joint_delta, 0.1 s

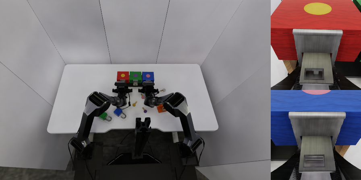R joints 36 129 -60 57 -46 -28, 454 -91 48, 88 -1 -47, -1 -100 0, 34. L joints -39 125 -57 -53 -46 23, 453 97 51, 89 -1 -47, -1 -100 1, 34. Camera -140 27 1003, 50 -2 -86, -1 -100 2

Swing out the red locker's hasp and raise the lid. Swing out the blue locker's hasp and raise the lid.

R500500500500500500466 L469473556484469486466
